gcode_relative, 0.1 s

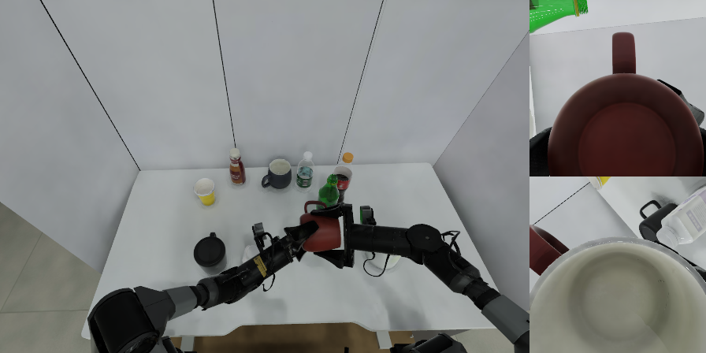R 238 -55 252, 33 88 -35, -64 -7 -77, 93. L 239 -38 248, 47 -86 18, -17 12 98, 93. Camera -63 68 844, 63 0 -78, -2 -100 -2

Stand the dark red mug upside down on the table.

T1 G91 G1 X0.4 Y-0.4 Z0.1 A0.0 B0.0 C0.0 S79.9
T2 G91 G1 X-0.5 Y-0.8 Z0.9 A0.0 B0.0 C0.0 S81.5
